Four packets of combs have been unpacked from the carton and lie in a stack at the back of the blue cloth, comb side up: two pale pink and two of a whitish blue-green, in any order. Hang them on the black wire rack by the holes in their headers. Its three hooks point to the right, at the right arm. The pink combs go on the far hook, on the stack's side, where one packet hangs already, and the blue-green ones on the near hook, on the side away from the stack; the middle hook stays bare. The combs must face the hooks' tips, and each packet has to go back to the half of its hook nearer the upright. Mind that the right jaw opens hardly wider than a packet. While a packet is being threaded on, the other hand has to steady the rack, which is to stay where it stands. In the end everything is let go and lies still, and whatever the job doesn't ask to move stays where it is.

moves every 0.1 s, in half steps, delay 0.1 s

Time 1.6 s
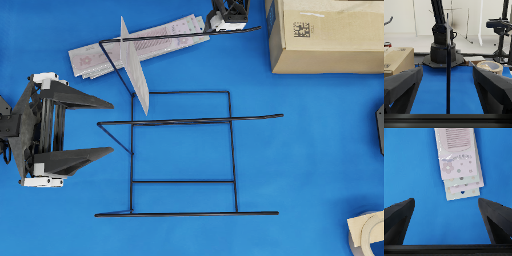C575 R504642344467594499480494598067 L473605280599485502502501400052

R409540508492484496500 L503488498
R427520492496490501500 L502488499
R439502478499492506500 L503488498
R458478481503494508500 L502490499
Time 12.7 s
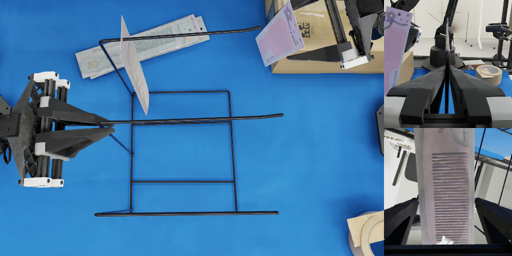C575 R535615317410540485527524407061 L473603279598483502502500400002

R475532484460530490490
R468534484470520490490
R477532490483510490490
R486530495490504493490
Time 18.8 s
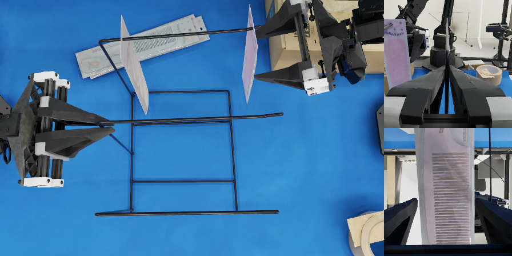C575 R524621311410543493508501400061 L473603279598483502502500400002

R466498498
R456498498501500504490
R449496498499500506490
R436498495499500508490
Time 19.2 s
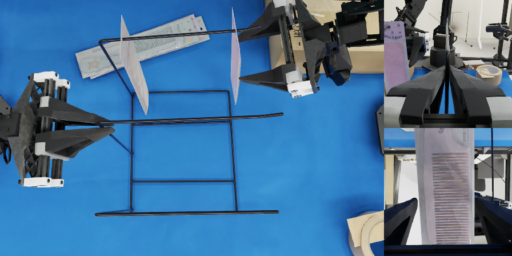C575 R518621311410542492509501400061 L473603279598483502502500400002

R428496494498502511490
R425494494497502512490
R425494494496502511490
R425494494498500507490
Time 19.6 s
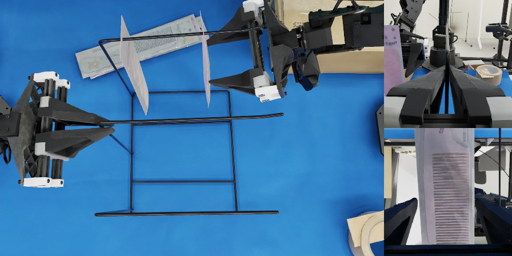C575 R505622310407537492509501400061 L473603279598483502502500400002

R425492494
R428492494
R429492496
R442492496
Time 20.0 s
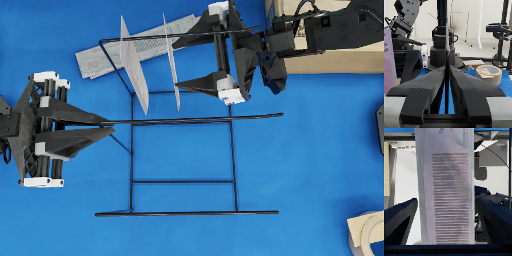C575 R492622309407536492509501400061 L473603279598483502502500400002

R455492496
R476494498
R491494502
R498494501
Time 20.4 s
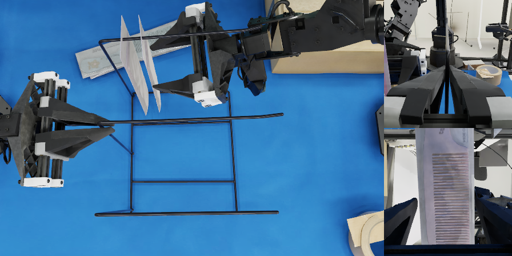C575 R485622308407535492509501400061 L473603279598483502502500400002

R500494503
R501494502
R503494500
R503492500
R501494502
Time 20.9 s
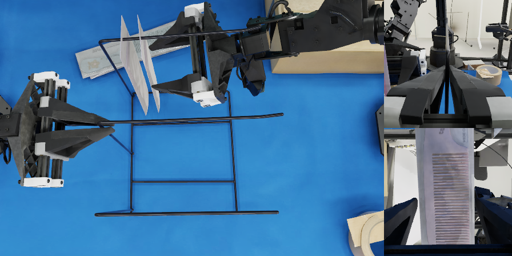C575 R484622308407535492509501400061 L473603279598483502502500400002

R503494500
R501494502
R501494504
R501496502
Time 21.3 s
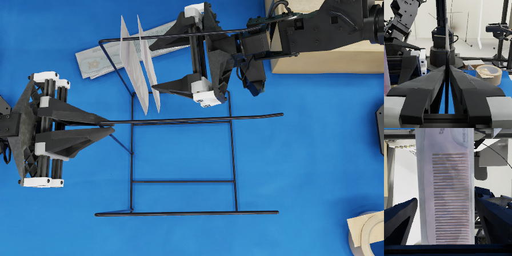C575 R485622308407536492509500400061 L473603279598483502502500400002

R501496502
R500496500
R501494502
hold
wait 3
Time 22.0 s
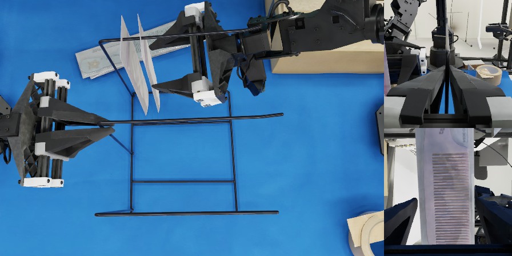C575 R485621308407535492509500400061 L473603279598483502502500400002

hold
R500500500501500502514
R500500500501500502508
R500502500498500501506
R502504499
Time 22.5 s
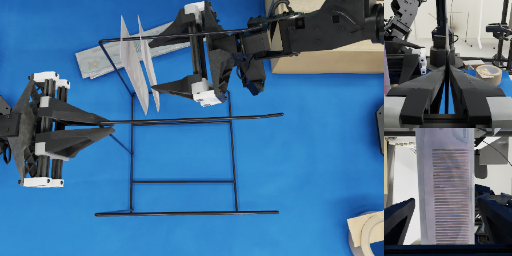C575 R484620308406534492509501400066 L473603279598483502502500400002

R502504499
hold
R524502502503500500500
R548506504506498498500
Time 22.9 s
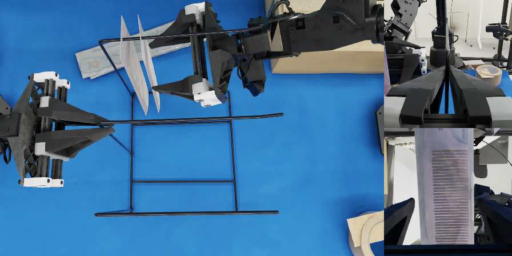C575 R485621308406534492509501400067 L473603279598483502502500400002

R583506508522494496500
R608510514535488494500
R612512516554480492500
R606514515566472491500
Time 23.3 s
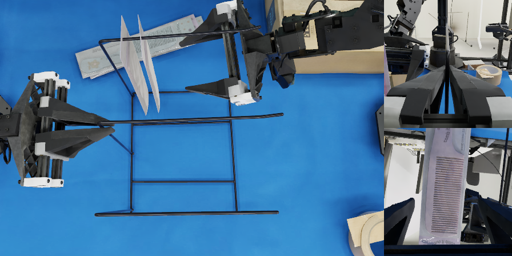C575 R500621309408538492515516402067 L473603279598483502502500400002

R584510515570466493500
R564508515570462493500
R542502519568460494500
R528498521568456497500
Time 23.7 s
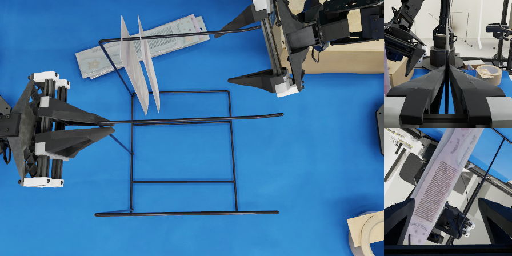C575 R514621312410544491534553422067 L473603279598483502502500400002

R515494526566452498500
R504486532564450499500
R496486538563448500500
R493494540560446497500
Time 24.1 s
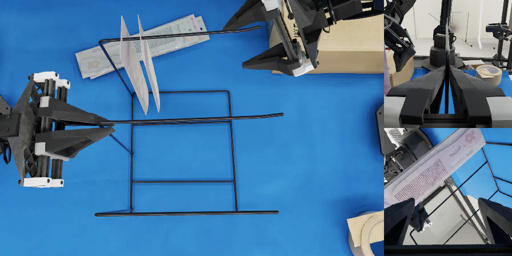C575 R517619315415549483552577463067 L473603279598483502502500400002

R490504547558444494500
R488510551560444493500
R485520554557444492500
R483526558556444491500
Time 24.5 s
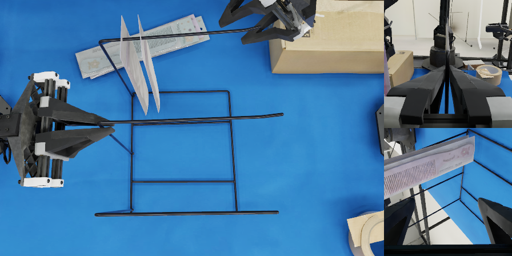C575 R516618322424559474558580512067 L473603279598483502502500400002

R477534560556444491500
R473540560556442491500
R468546557554440492500
R463550558552440493500
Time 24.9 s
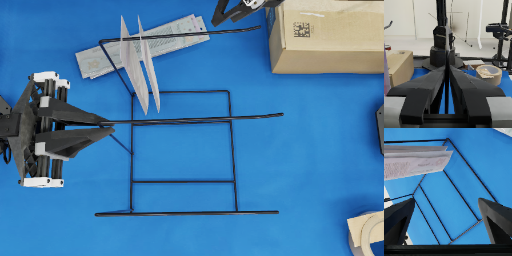C575 R514624330438572471549565558067 L473603279598483502502500400002

R458554554552440493500
R452554546550438493500
R448554541550436493500
R446556541550434493500
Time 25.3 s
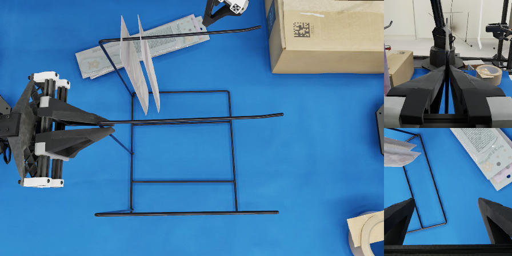C575 R508633340452584474523540589067 L473603279598483502502500400002

R446556541547434492500
R442558539547436492500
R436560528542442493500
R430562517537448492500
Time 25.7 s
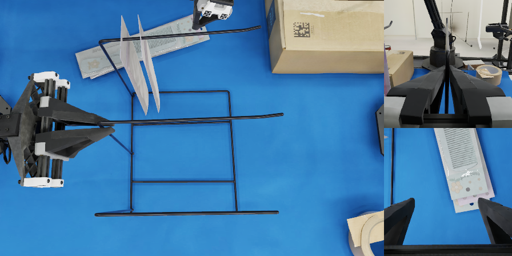C575 R500644346466592482486513598067 L473603279598483502502500400002

R436554501525466496500
R443542488514480499500
R462522489507492502500
R476506495504496505500
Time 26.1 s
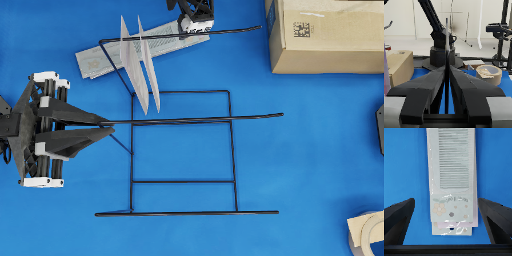C575 R492653346473596488467502594067 L473603279598483502502500400002

R484498502
R486494505
R487496502
R487496502
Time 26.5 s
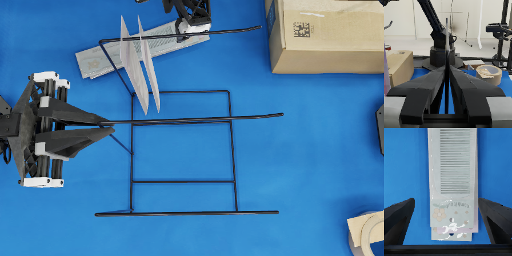C575 R491654346473596489466501594067 L473603279598483502502500400002

R490498503
R493500498
R494496499
R497498500
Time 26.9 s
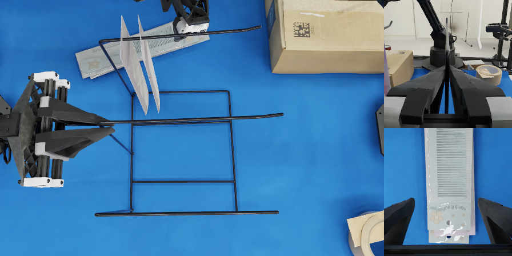C575 R490654346471595489466500594067 L473603279598483502502500400002

R499500496
R499500496
hold
hold
hold
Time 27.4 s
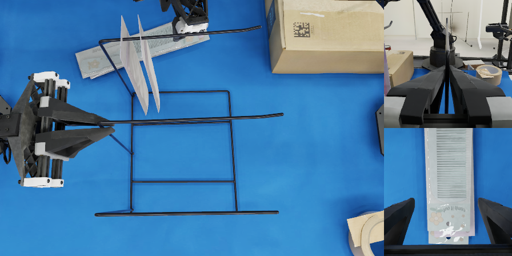C575 R490653346471595489466500594067 L473603279598483502502500400002

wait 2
R492506499
R484510495
R471518492
R464522489500502500500
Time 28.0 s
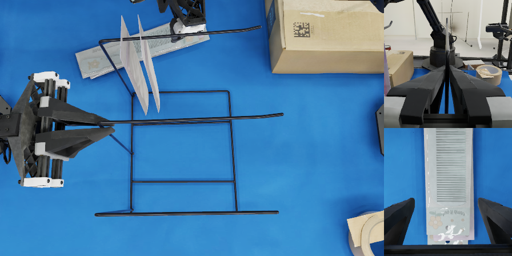C575 R488654346471595489465500594067 L473603279598483502502500400002

R460530487502504499500
R460536487
R466536491
R471530494
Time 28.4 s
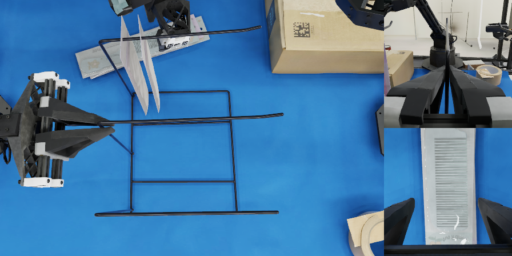C575 R481660343472595490467500594067 L473603279598483502502500400002

R479520498
R486514501
R491506504
R496500505
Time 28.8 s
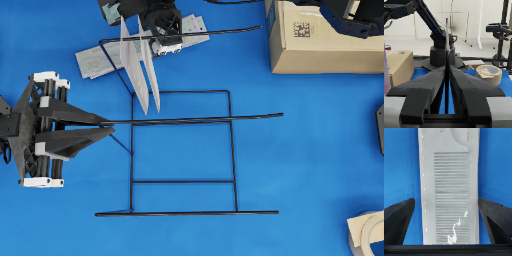C575 R478664342472595490466500594067 L473603279598483502502500400002

R498498504
R498496504
R498496504
hold
hold
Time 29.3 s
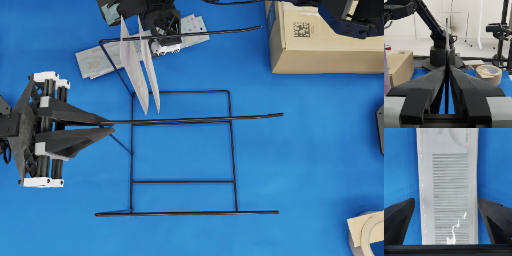C575 R478664342472595490467500594067 L473603279598483502502500400002

hold
R500498500500502500480
R500498500500502500481
R500498500500500500487
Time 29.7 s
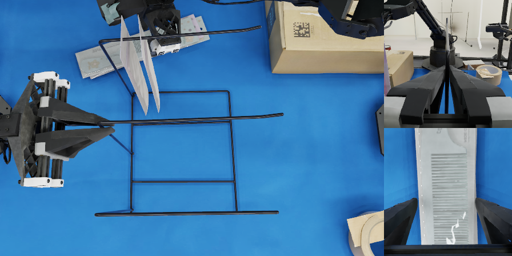C575 R478664343471595490468500595061 L473603279598483502502500400002

R500498500500500500488
R500500500500500500488
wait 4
R502476499
R504452502
R513412500503504500490
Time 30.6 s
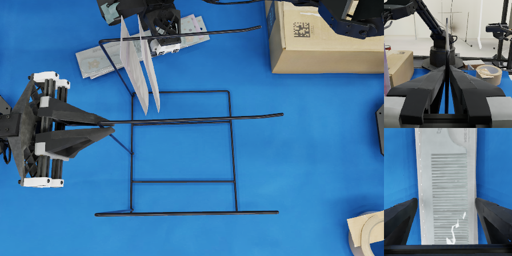C575 R478664342472596490468501595061 L473603279598483502502500400002

R520376503506508501490
R531346502511512502490
R543340498514514502490
R554344489518514501490
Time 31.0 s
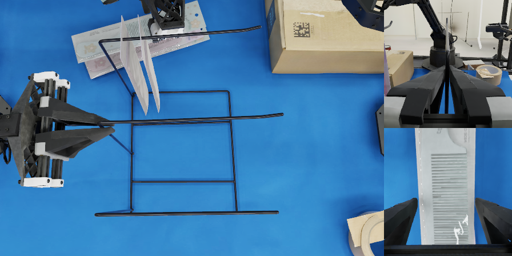C575 R481645343473596495473497596061 L473603279598483502502500400002

R560348483521514502490
R563356478525514504490
R565356476528514507490
R568362474530512507490
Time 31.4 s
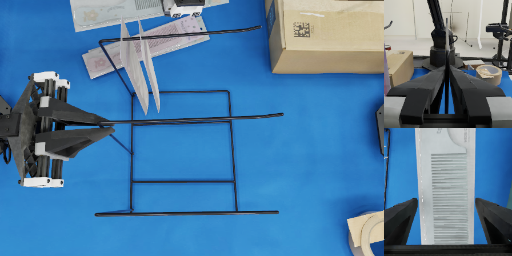C575 R490619341471595510483484597061 L473603279598483502502500400002

R573366470532510509490
R581376464536506508490
R584382459538504507490
R594400449541496504490
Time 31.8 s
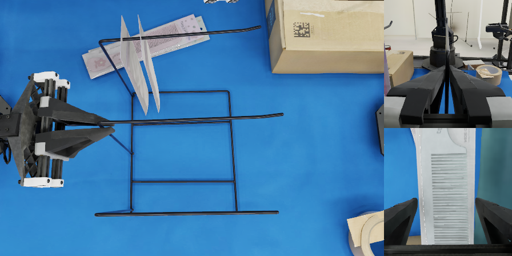C575 R502594335466589530490464593061 L473603279598483502502500400002

R601414442543490500490
R610444433550478493490
R615470426555468484490
R600508427555458474490
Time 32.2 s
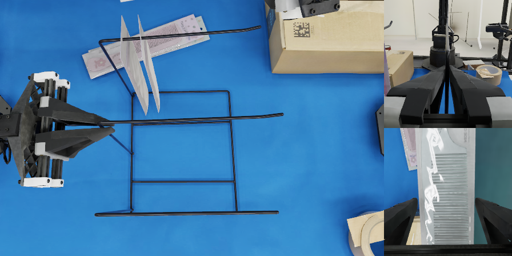C575 R520578323461578550483441579061 L473603279598483502502500400002

R584534432555452466490
R561560442555452464490
R545570444556450461490
R530576447556448461490
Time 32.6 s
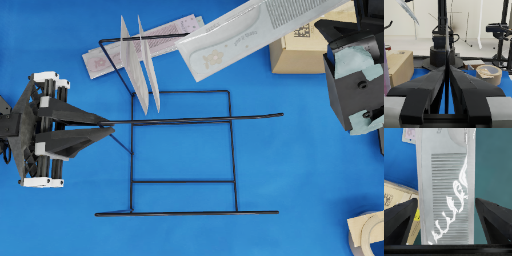C575 R535581310456567560453426548061 L473603279598483502502500400002

R523578448555446464490
R513578448555446466490
R509576446555444466490
R502574443554442469490
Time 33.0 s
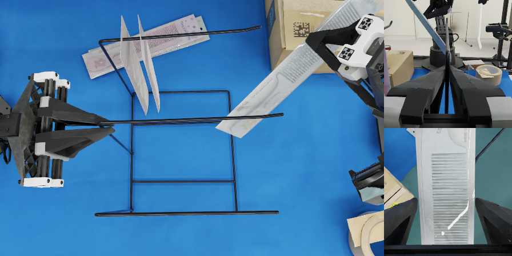C575 R540593299447557563430429505061 L473603279598483502502500400002

R498572441556440471490
R495566436556438475490
R494564435555438476490
R490562427554436479490
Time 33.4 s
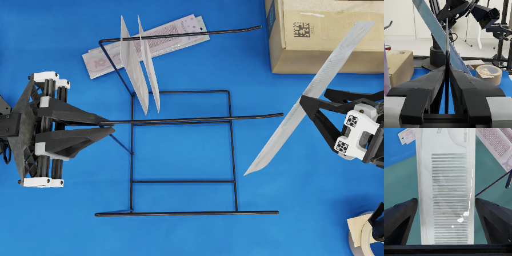C575 R540602288432548556427444460061 L473603279598483502502500400002

R487562422554434482490
R484558415552432483490
R482556409551430484490
R482556403550430487490
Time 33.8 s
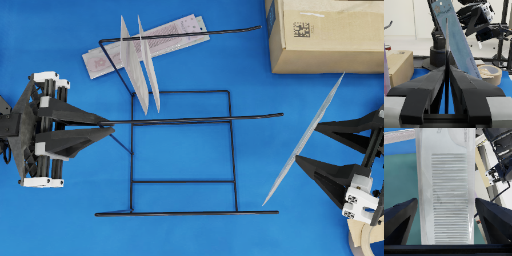C575 R538610273417542537448465422061 L473603279598483502502500400002

R484558399550430487490
R485554406546436488490
R482552416542442489490
R476546445533458490490
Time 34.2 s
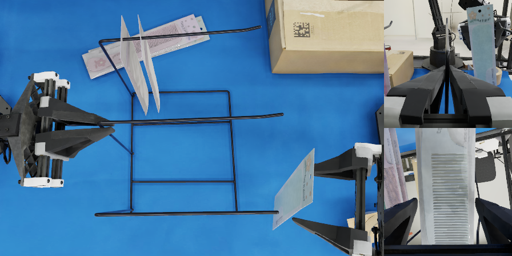C575 R535615256409540511483487402061 L473603279598483502502500400002

R470538467525470494490
R477528490518484497490
R484518502513494498490
R492516503510498497490
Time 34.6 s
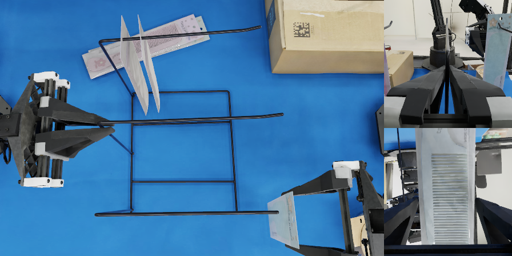C575 R532619249409542499500497400061 L473603279598483502502500400002

R494516505509500498490
R494516505509500498490
R493516508509502498490
R495512506506502498490
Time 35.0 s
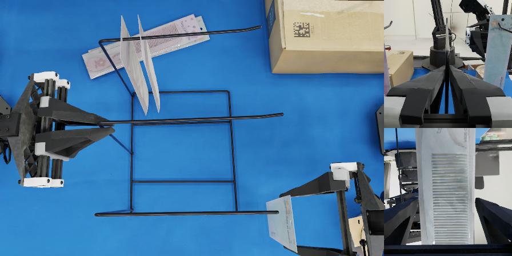C575 R532620249409542499501499400061 L473603279598483502502500400002

R498508504
R500504503
hold
hold
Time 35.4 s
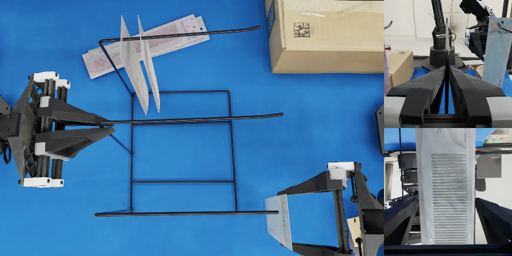C575 R531621250410543500500501400061 L473603279598483502502500400002

hold
R498502507
R497502512
R494502512
R494502509
R496502505
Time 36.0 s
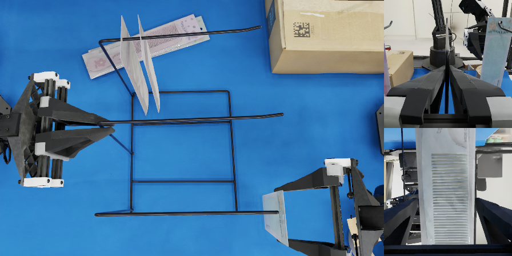C575 R530621251409542501500501400061 L473603279598483502502500400002

R498504504
R500504503
R501504502
hold
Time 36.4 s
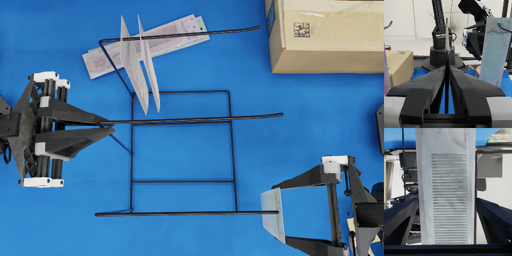C575 R529621252409542501500502400061 L473603279598483502502500400002

R503504500
R503504500
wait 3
R500504503
R499504506
R499504506
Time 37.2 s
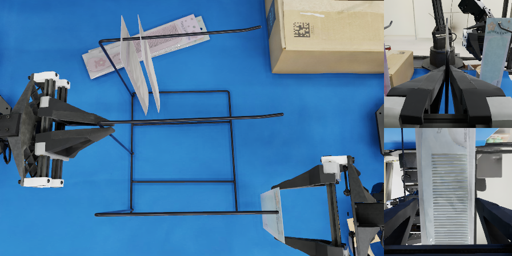C575 R529621252410543500500501400061 L473603279598483502502500400002

R500504503
R498502501
R497502502
R494502502
